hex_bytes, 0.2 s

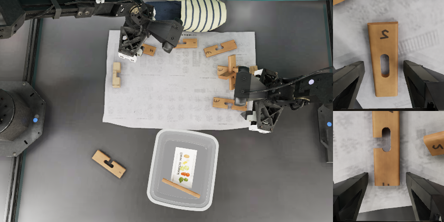R 196 774 189, -37 93 7, 16 -1 99, 42. L -94 775 367, -1 100 -1, -34 -2 -94, 41. Camera 790, -2 98 22, 100 2 0

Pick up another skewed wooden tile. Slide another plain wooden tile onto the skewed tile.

7FF7FF8048008008004E8800800800800800800503
